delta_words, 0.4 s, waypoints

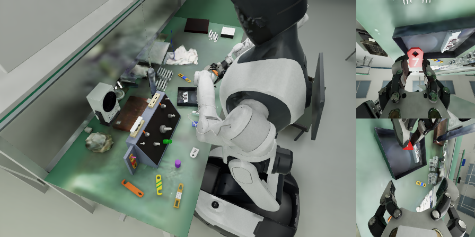R 202 855 1014, -75 61 -25, -66 -73 20, 111. L 159 904 916, 10 88 46, -98 2 18, 33. Camera 995, 0 79 62, 100 0 0

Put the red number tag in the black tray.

R right 0 close 1 L left 3 down 9 away 6 tipnear 1 tipleft 1 close 33
